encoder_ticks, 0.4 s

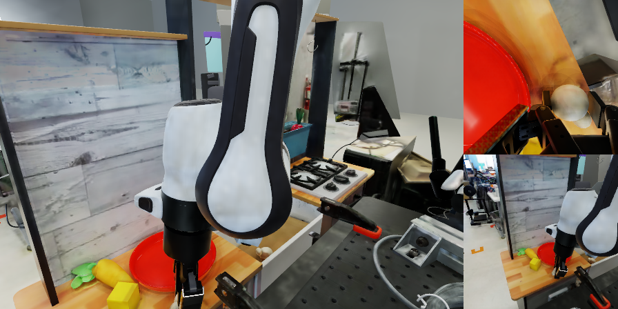R joints -1 52 7 -127 -31 181 -30, 474 129 19, 4 12 -99, -90 43 1, 43. Camera 167 304 416, 68 -65 -34, -69 -73 0
2034,2637,2129,605,1690,4106,1710,43

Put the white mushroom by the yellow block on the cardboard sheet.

2042,2640,2118,607,1689,4115,1715,43
